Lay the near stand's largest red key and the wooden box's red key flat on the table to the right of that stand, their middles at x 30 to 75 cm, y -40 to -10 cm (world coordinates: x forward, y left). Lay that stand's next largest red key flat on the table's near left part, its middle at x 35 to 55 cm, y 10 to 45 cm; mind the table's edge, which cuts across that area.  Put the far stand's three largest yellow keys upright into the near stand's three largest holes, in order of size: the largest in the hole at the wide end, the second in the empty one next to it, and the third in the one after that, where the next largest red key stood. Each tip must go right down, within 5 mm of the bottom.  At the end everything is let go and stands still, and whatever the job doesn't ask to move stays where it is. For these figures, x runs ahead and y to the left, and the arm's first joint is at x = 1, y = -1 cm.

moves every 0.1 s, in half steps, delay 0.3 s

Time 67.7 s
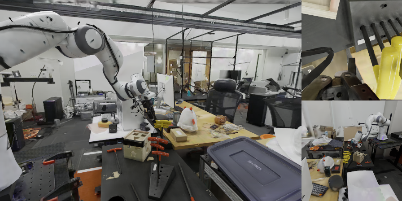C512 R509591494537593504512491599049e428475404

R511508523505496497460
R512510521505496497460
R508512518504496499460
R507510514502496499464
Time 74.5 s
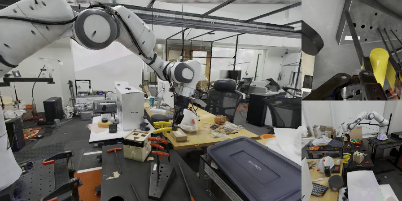C512 R530577425472595489499488401019e453471373

R491480496
R491486496
R493490494
R495494495
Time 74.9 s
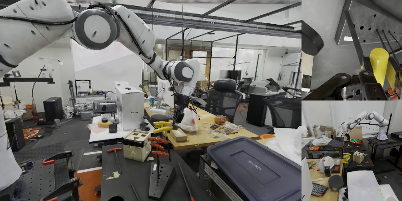C512 R530576425473595487502487401019e453471373

R497498497
hold
hold
hold
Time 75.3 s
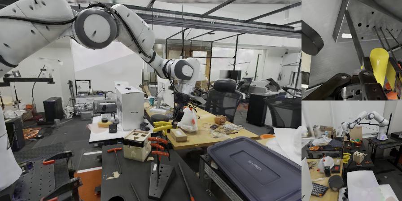C512 R529574425472595486502486401019e453471373

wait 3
R495508495497502503490
R494514492496502509490
R494522488494502515490
R498530489494502517490
R505538497496502516490
R505546503499500514490
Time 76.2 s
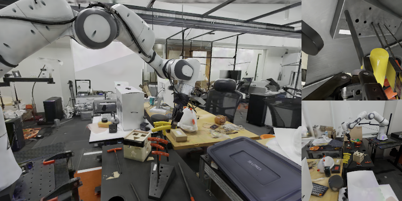C512 R528574424470594485503485401019e453471373

R504544509502500509490
R500540516
R502528519
R506516520
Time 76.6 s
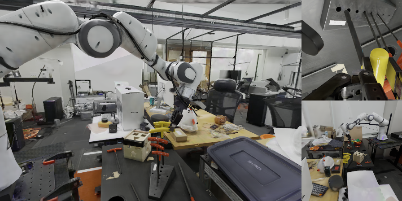C512 R525576420462590481503480402019e455477374

R508510518
R510510517
R510510517
R510510517
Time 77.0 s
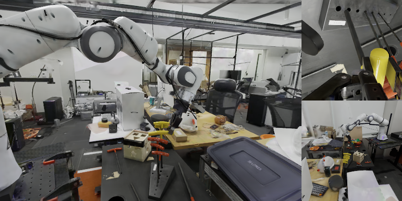C512 R524580420460589480503479402019e455481375

R509510516
R505510513
R504506509
R503502503
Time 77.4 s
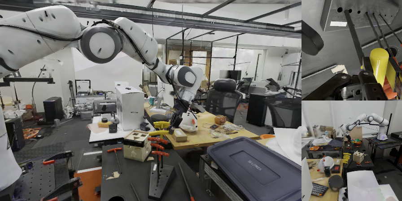C512 R525580421461590480503480402019e455481375

hold
R499496498
R497494497
R497496497
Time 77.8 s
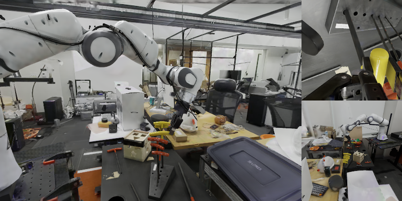C512 R526582423461590482504482402019e456484376

R497496497
R497498497
R499498498
R499498498
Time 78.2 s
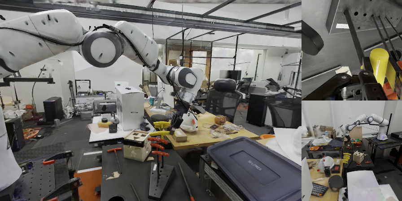C512 R526582423460590482504482402019e456484376

R499498498
R497498497
R497498497
R497500497
R497502497
R495504497
R494504499
R494506499
R496506499
R498506500
R498508501
R498508501
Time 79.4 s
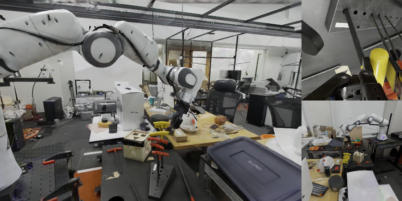C512 R525582422460590482504482402019e456484376

R497510503e504504493
R499510506e506506493
R501510504
R503512503
R504514501
R504516499
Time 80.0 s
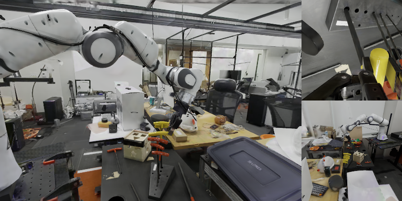C512 R524582423459590482505483402019e456484375

R506518499
R506516499
R506516499
R506516499
R506516499
R506516499
R506516499
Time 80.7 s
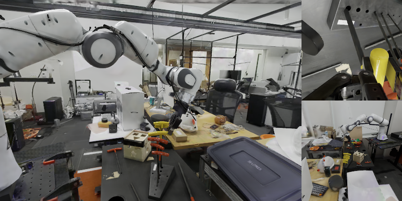C512 R524582424459590482505483402019e456484375

R504516499
R503514503
R503514505
R503514505
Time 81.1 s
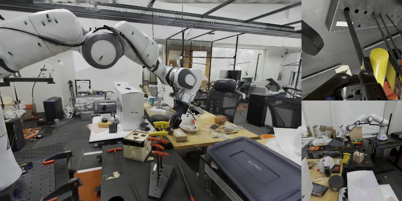C512 R524583423460590482504482402019e456484375

R503514505
R501514504
R501514504
R501514504
R501514504
R501514504
R501512504
R501504502
R502494500
R509488496
R518482494
R527478492
R533476491
R524474493
R518474494
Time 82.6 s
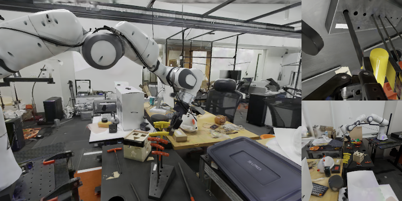C512 R525583423460590482503482402019e456485374

R513474497e501526506
R509474498500494502490e499520506
R508474500500494502490e499516506
R506474499
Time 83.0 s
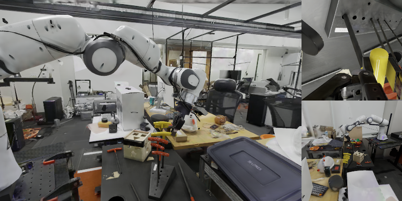C512 R528583422460590483501482402019e457489375

R504476501e499504504
R500482502
R497488503e498494501
R496496501
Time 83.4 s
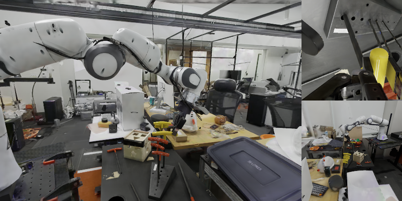C512 R529582421460590482502482402019e457492375

R496502499e500490498
R497504497
R499502496
hold
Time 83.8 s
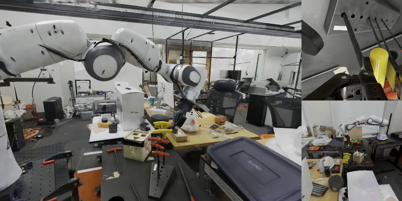C512 R529579422460590482504482402019e457493376

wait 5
R496496499499500498490
R492494498495500495490
R485498501496500493490
R479500501494502492490
R475502500495504495490
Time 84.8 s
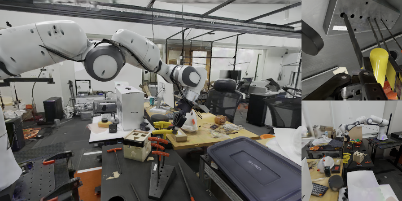C512 R529580422460590481504481402019e457492376

R476504498495504495490
R482502496497504495490
R487500495497504497490
R491498494497506497490
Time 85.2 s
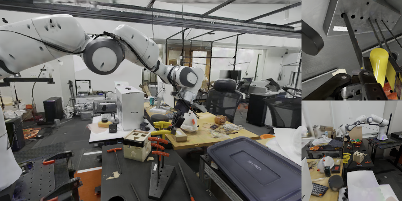C512 R527581423462590480505480402019e456488375

R495496497497506495490
R497496497499506496490
R498496500499506496490
R497494497
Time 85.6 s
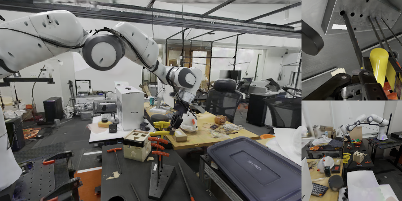C512 R526582422462590479506480402019e456485375

R494496499
R496500499
R498504501
R500504502
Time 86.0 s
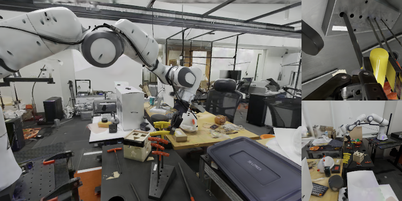C512 R526581422463591479503479402019e456483374

R501504502
hold
hold
hold
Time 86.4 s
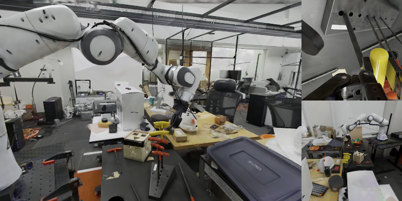C512 R525581422463591479503479402019e456481374

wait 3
R503502503
R503502503
R503504503
R501506502
R501508504
R501510504
R499512504
R499512504
R499512504
R499512504
R499512506
R499512506
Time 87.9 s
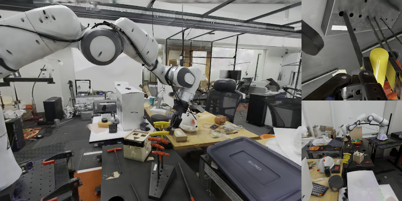C512 R525582422463591479503479402019e456481374

R498512508
R500510508
R500510510
R500512510
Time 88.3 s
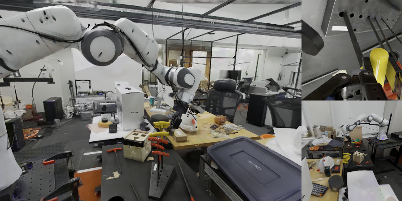C512 R525583422463591479503479402019e456482374

R500512510
R500514510
R500514510
R498514510
R498514510
R498514510e503524503
R498514510e503524503
R496514507
R495512503
R500504498
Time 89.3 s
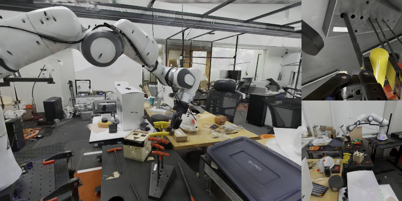C512 R525583422463591480503479402019e456482374

R505490497
R505482497
R503480495
R501484494
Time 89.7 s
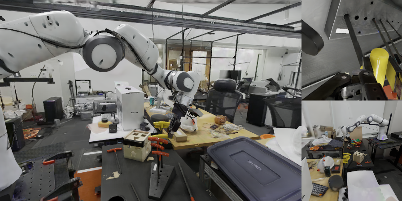C512 R524587424463590479503479402019e456486375

R497486493
R495490495
R493492494
R493494494
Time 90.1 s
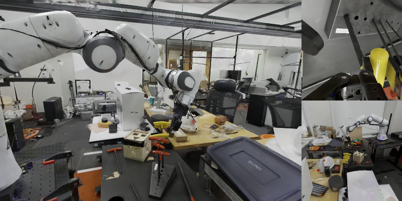C512 R526586424463591481502480402019e457486374

R493498494
R493500496
R493502496
R495502497
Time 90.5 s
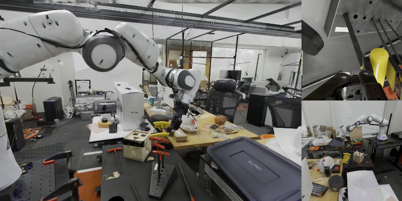C512 R526584424463591480502480402019e456485374

R497502497
hold
hold
hold
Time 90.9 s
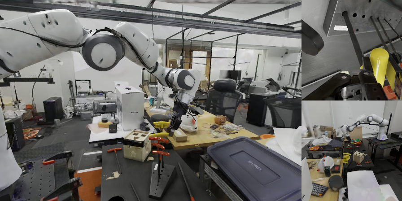C512 R525584423463591480503479402019e456485374

R504502499
R504502499
R504502499
R504502499
